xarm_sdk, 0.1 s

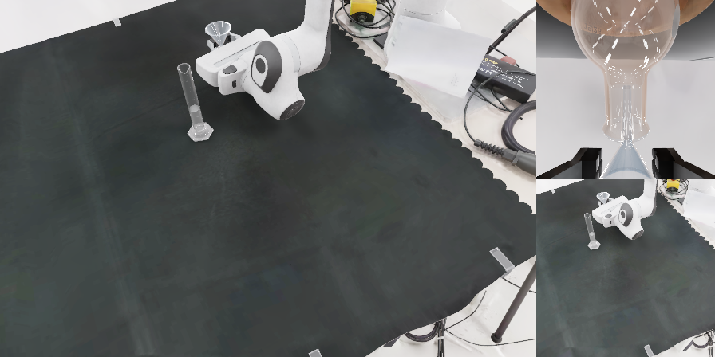R 480 -166 119, 20 -97 12, 98 20 0, 35. Camera 750 701 748, -23 -54 -80, -89 45 -4
arm.set_servo_cartesian([479.9, -165.8, 119.2, 2.2, 83.1, -76.4])
arm.set_gripper_position(380)

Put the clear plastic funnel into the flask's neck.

arm.set_servo_cartesian([478.2, -164.8, 104.9, 14.4, 83.0, -64.7])
arm.set_gripper_position(351)
